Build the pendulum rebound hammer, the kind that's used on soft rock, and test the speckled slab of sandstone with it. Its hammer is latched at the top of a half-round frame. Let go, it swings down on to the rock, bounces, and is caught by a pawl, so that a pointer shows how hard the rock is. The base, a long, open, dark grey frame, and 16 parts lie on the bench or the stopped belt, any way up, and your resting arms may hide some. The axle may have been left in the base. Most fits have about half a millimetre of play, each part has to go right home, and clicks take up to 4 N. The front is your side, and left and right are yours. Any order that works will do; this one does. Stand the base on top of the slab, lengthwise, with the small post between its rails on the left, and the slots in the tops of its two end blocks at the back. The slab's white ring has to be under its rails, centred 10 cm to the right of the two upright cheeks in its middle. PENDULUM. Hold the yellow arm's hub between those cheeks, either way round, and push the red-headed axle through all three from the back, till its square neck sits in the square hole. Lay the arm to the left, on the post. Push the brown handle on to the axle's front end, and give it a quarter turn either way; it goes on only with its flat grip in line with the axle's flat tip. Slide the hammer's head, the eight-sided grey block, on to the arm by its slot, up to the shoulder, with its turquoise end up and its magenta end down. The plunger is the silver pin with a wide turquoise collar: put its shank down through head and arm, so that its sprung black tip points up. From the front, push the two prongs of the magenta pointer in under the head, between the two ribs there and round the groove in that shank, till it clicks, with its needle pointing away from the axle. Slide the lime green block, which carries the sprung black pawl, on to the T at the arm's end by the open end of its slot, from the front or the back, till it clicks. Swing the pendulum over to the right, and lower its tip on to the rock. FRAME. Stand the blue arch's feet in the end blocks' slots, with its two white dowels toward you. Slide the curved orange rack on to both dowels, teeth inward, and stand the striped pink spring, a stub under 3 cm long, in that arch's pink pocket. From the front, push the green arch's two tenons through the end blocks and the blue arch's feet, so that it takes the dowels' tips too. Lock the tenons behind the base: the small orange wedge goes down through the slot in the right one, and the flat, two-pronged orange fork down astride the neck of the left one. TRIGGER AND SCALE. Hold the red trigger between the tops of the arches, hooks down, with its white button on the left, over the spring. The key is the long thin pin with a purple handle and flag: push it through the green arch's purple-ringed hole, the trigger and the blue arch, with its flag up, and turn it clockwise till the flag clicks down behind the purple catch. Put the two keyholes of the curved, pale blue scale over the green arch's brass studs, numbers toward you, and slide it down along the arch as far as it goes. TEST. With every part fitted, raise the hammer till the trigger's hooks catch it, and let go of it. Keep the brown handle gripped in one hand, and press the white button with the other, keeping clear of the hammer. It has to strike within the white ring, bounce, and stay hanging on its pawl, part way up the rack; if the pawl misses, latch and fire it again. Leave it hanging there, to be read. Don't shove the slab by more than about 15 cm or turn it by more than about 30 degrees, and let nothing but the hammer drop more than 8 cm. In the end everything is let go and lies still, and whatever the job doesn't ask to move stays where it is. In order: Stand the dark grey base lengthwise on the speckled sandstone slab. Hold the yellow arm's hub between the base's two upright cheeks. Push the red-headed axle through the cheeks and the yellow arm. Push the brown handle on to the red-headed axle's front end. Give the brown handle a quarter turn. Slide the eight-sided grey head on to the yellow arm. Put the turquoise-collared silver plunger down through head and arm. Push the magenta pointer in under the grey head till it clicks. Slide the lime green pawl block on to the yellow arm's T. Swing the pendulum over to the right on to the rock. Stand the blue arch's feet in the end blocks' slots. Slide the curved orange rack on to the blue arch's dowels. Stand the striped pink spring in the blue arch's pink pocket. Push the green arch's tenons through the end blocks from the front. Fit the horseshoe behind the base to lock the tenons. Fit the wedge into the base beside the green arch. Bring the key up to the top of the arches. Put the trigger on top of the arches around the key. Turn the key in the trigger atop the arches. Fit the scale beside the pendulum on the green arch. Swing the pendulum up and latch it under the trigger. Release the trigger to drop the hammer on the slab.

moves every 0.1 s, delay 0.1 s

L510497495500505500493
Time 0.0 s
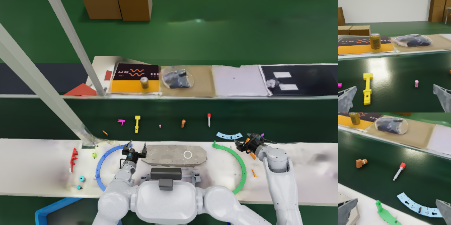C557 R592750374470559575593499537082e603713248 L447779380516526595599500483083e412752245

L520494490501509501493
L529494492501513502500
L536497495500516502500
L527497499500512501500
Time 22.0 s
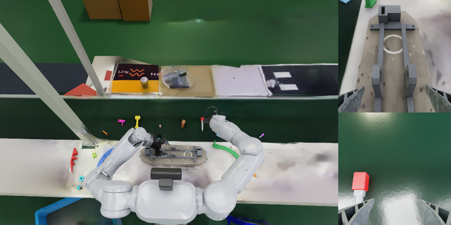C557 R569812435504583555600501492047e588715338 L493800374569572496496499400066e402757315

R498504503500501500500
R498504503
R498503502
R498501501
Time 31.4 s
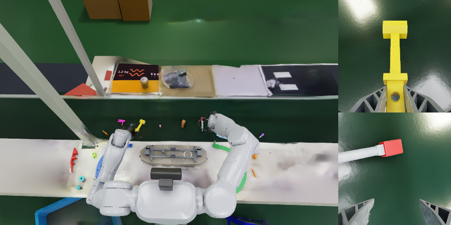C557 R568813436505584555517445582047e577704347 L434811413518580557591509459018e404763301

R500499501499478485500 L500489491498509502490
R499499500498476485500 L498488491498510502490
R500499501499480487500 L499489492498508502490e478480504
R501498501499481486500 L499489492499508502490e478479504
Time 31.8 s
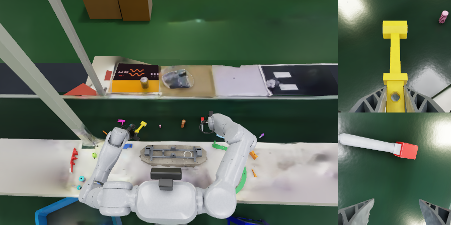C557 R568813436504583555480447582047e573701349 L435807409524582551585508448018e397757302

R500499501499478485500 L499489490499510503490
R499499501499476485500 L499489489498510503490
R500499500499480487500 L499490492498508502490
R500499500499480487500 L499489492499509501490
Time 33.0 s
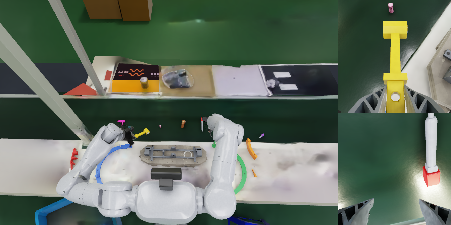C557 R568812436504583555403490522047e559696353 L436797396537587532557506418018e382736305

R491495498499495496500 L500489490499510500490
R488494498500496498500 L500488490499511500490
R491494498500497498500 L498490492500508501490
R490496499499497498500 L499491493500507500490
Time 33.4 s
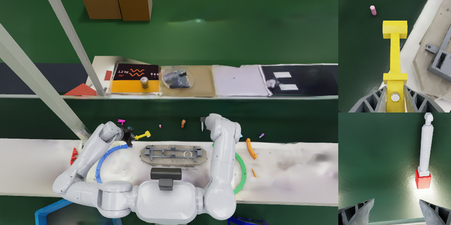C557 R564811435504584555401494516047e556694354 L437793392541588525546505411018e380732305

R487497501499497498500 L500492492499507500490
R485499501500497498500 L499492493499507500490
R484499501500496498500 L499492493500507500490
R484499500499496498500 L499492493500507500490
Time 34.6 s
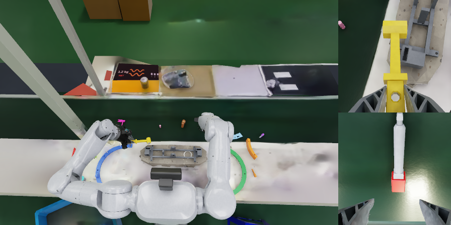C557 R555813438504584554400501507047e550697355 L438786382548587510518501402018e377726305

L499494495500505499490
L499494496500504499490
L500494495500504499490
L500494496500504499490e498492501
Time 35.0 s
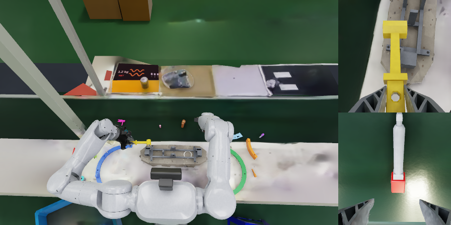C557 R555813438504584554400501507047e550697355 L438784380550586506511500401018e377725305

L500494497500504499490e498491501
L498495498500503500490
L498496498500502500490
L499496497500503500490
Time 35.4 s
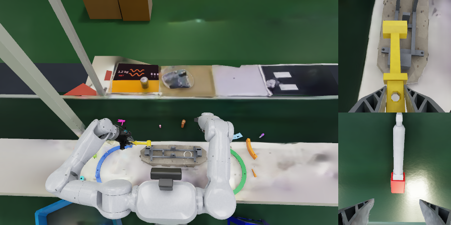C557 R555813438504584554400501507047e550697355 L438782378551586503507500400018e377723305

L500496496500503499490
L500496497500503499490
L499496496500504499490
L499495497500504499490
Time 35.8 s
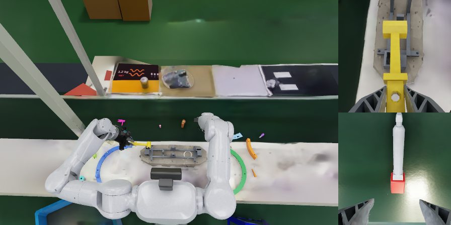C557 R555813438504584554400501507047e550697355 L438781377552585500501499400018e377722305

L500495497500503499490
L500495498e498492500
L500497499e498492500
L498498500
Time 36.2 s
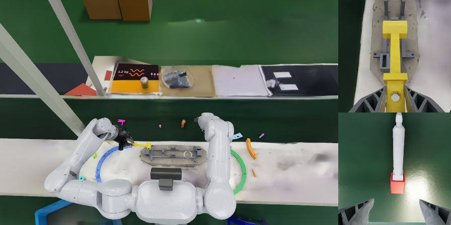C557 R555813438504584554400501507047e550697355 L439780376553585499499499400018e376721305

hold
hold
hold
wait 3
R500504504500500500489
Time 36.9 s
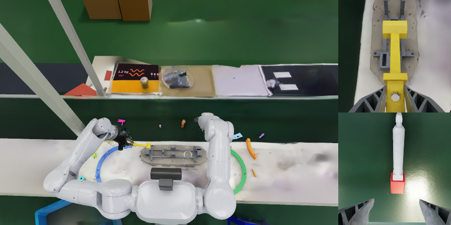C557 R555813438504584554400501507047e550698355 L438780375553585499499499400018e376720305

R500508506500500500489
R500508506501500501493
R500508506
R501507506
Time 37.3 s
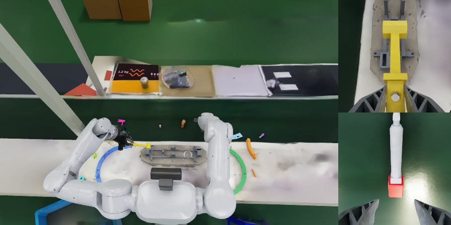C557 R554816440503584554400500507036e550702356 L438780375553585499499499400018e376720305

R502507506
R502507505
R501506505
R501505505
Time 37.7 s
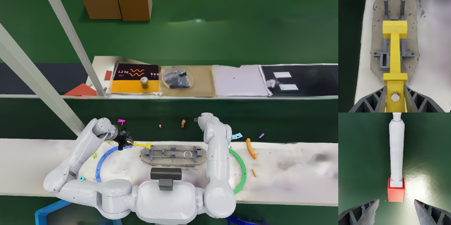C557 R555819442504584554400500507036e550706356 L438780375553585499499499400018e376720305

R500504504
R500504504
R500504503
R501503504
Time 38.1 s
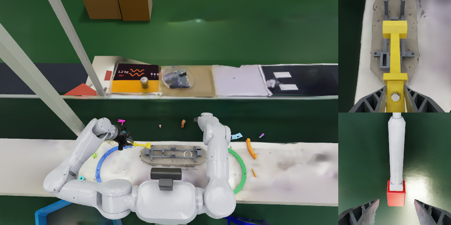C557 R555821443504584554400500507036e550709356 L438780375553585499499499400018e376720305

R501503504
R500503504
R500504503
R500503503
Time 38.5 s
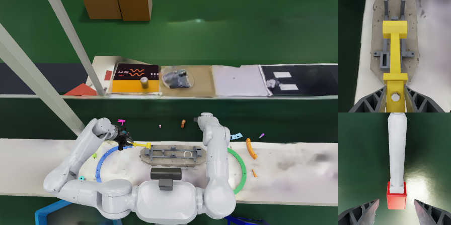C557 R555822444504584554400500507036e550712355 L438780375553585499499499400018e376720305

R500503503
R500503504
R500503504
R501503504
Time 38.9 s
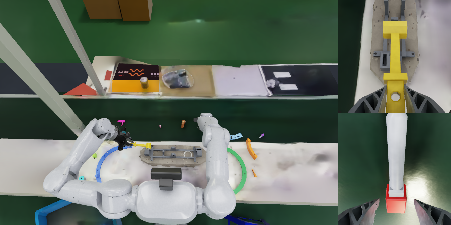C557 R555824445504584554400500507036e549714355 L438780375553585499499499400018e376720305

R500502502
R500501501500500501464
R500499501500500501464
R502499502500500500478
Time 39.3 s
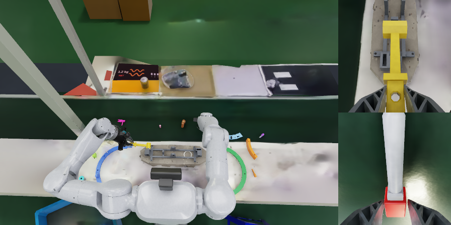C557 R554825445503584554400499507020e549716355 L438780375553585499499499400018e376720305

R503499502501500500481
R502499501501500500481
R502500500500501500481
hold
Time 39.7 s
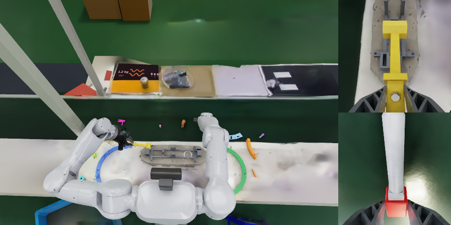C557 R555825445503584554400499507020e549716355 L438780375553585499499499400018e376720305

hold
hold
hold
R500496500
R500491500
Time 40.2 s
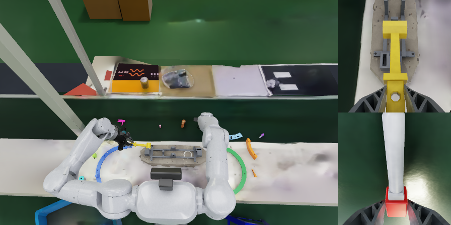C557 R555824445503584554400499507020e549714355 L438780375553585499499499400018e376720305

R499487498499499499490
R498485496
R498485495499499500490
R498485495498499500490
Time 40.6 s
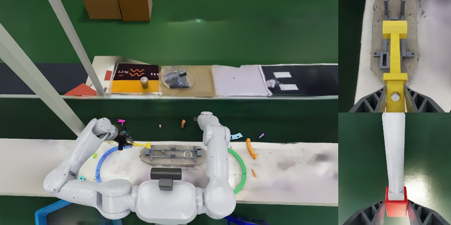C557 R554820443502585553400499506020e550709356 L438780375553585499499499400018e376720305

R499486496
R498488493498500499490
R497489490497499499490
R496489489497499499490
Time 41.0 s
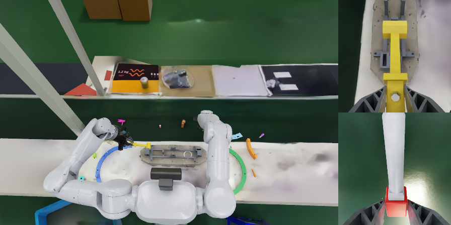C557 R553816440502587550400500506020e550702356 L438780375553585499499499400018e376720305

R495489490497499499490
R494490490496498499490
R494490490496498499490
R494490489497498499490
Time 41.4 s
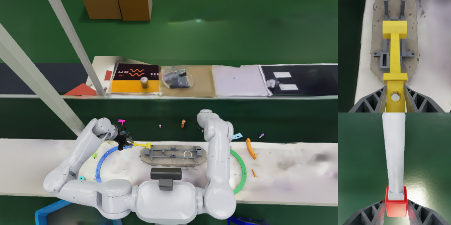C557 R551812436503589545400501504020e549696355 L438780376553585499499499400018e376720305

R495491490497499500490
R494493489497499500490
R493495488497498499490
R493496487497498499490
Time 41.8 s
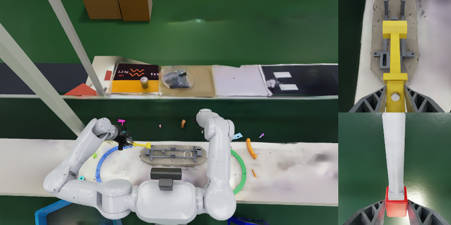C557 R550810431502591541400501503020e549691354 L438780376553585499499499400018e376720305

R492496487496498499490
R492496487496498500490
R492496487497497500490
R493497487497497499490
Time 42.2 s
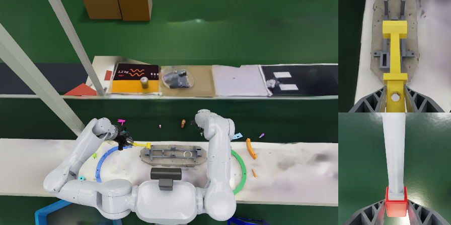C557 R547809425502593536400502500020e548688354 L438780376553585499499499400018e376720305

R493497487496498499490
R492496488496498499490
R492495488497498500490
R492495487497498500490
